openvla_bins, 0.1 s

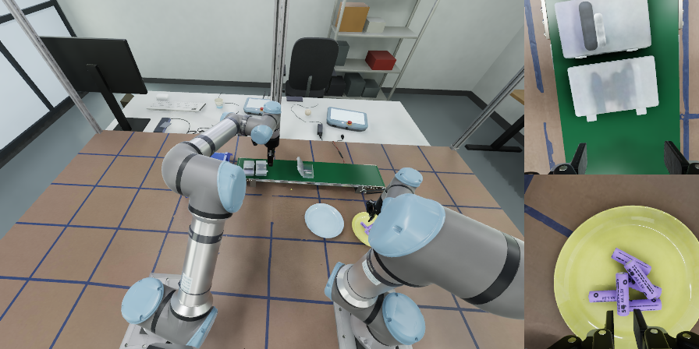R 494 211 958, -2 66 75, 47 67 -57, 21. L 47 -74 1123, 2 66 75, 12 -75 65, 72. Camera 936, 2 -66 -75

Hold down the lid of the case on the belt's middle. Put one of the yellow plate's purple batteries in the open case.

128 128 128 128 128 128 60 134 128 127 129 143 138 209
